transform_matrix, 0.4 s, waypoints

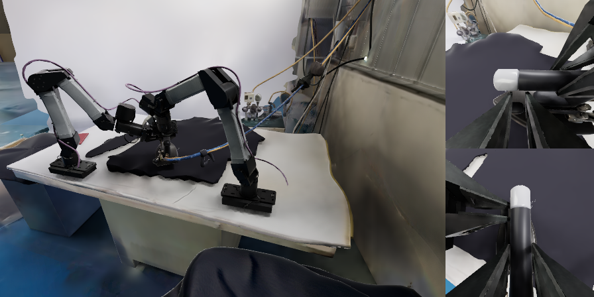R 170 9 144, 47 26 -84, 48 -88 0, 31. L 210 62 129, 46 -79 -41, -86 -51 1, 18. Camera -651 -476 595, 85 23 -48, 26 -97 0
right matrix: 0.741 0.477 0.473 0.170 0.401 -0.879 0.258 0.009 0.539 -0.001 -0.842 0.144; gripper: 0.031
left matrix: 0.215 -0.860 0.463 0.210 -0.351 -0.510 -0.786 0.062 0.912 0.007 -0.411 0.129; gripper: 0.018

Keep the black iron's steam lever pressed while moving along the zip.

right matrix: 0.734 0.489 0.471 0.192 0.407 -0.872 0.272 0.015 0.543 -0.008 -0.840 0.155; gripper: 0.000
left matrix: 0.212 -0.854 0.475 0.233 -0.360 -0.520 -0.775 0.064 0.909 -0.006 -0.418 0.129
